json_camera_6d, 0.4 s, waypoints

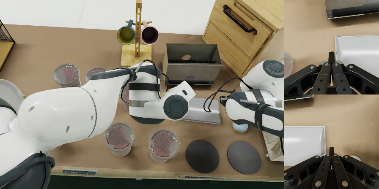R 376 55 926, -2 38 93, 99 11 -3, 0. L 107 22 921, 4 -4 100, 99 13 -4, 0. Camera 857, 4 -53 -85
{"right": {"position": [0.376, 0.055, 0.926], "rotation": [0.115, -0.919, 0.378, 0.993, 0.113, -0.029], "gripper": 0.000}, "left": {"position": [0.107, 0.022, 0.921], "rotation": [0.125, -0.991, -0.045, 0.991, 0.127, -0.038], "gripper": 0.000}}

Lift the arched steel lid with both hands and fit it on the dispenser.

{"right": {"position": [0.376, 0.055, 0.926], "rotation": [0.116, -0.919, 0.377, 0.993, 0.114, -0.028], "gripper": 0.000}, "left": {"position": [0.099, 0.023, 0.932], "rotation": [0.112, -0.993, -0.048, 0.993, 0.113, -0.021], "gripper": 0.000}}
